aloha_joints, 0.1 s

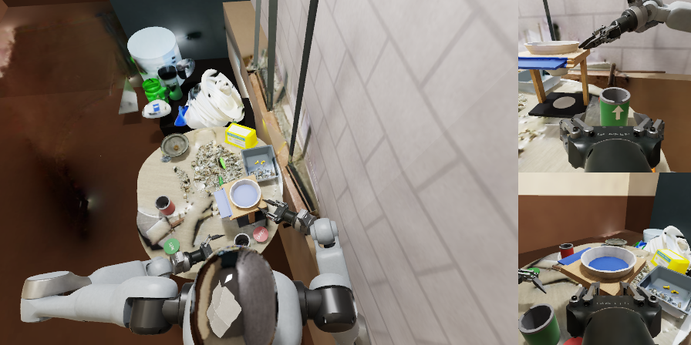R joints -85 68 30 123 1 -27 -52, 388 -58 183, 52 76 -39, 83 -56 1, 37. L joints 62 -12 45 -114 -31 -28 1, 241 89 82, 39 -86 -34, -91 -42 0, 91. Camera -13 -34 1281, 45 -1 -89, -2 -100 1
[1.088, -0.212, 0.779, -1.984, -0.547, -0.486, 0.021, 0.90, -1.485, 1.193, 0.530, 2.144, 0.020, -0.468, -0.912, 0.36]

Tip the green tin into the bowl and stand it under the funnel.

[1.090, -0.230, 0.782, -1.984, -0.544, -0.477, 0.026, 0.91, -1.489, 1.192, 0.526, 2.139, 0.015, -0.477, -0.910, 0.36]
